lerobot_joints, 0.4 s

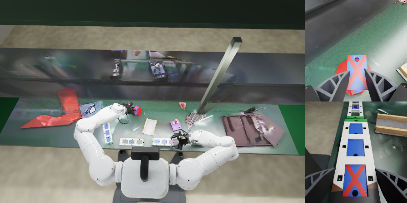R joints -17 -30 -44 -83 46 -31 31, 300 -183 42, 0 79 -61, 100 0 0, 62. L joints 9 -50 30 -71 -87 11 -10, 577 150 103, 49 -45 -75, -68 -74 1, 31. Camera -96 -41 1377, 51 2 -86, 3 -100 -1
{"right_j1.pos": -16.8, "right_j2.pos": -29.8, "right_j3.pos": -44.1, "right_j4.pos": -83.2, "right_j5.pos": 46.5, "right_j6.pos": -30.9, "right_j7.pos": 31.4, "right_grip.pos": 69, "left_j1.pos": 8.8, "left_j2.pos": -49.8, "left_j3.pos": 30.4, "left_j4.pos": -70.6, "left_j5.pos": -86.7, "left_j6.pos": 10.8, "left_j7.pos": -10.1, "left_grip.pos": 35}

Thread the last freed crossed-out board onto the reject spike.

{"right_j1.pos": -16.8, "right_j2.pos": -29.8, "right_j3.pos": -44.1, "right_j4.pos": -83.2, "right_j5.pos": 46.5, "right_j6.pos": -30.9, "right_j7.pos": 31.4, "right_grip.pos": 53, "left_j1.pos": 11.7, "left_j2.pos": -51.0, "left_j3.pos": 29.7, "left_j4.pos": -67.9, "left_j5.pos": -88.1, "left_j6.pos": 9.6, "left_j7.pos": -8.3, "left_grip.pos": 19}
